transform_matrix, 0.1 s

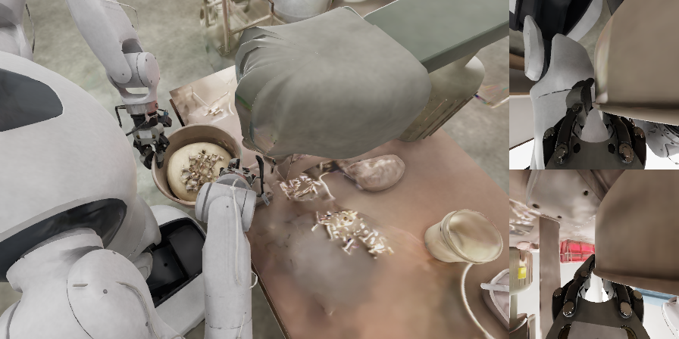R 321 -61 121, 42 51 -75, -70 71 9, 7. L 143 85 118, -30 -53 -80, 80 -59 9, 6. Camera 175 -337 771, 25 35 -90, 82 -58 0
right matrix: -0.573 -0.703 0.421 0.321 -0.491 0.706 0.510 -0.061 -0.656 0.086 -0.750 0.121; gripper: 0.007
left matrix: 0.513 0.804 -0.301 0.143 0.613 -0.589 -0.526 0.085 -0.601 0.085 -0.795 0.118; gripper: 0.006

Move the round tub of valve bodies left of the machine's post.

right matrix: -0.549 -0.711 0.439 0.324 -0.481 0.699 0.529 -0.056 -0.683 0.080 -0.726 0.138; gripper: 0.000
left matrix: 0.517 0.803 -0.298 0.141 0.602 -0.588 -0.540 0.081 -0.609 0.100 -0.787 0.129; gripper: 0.000
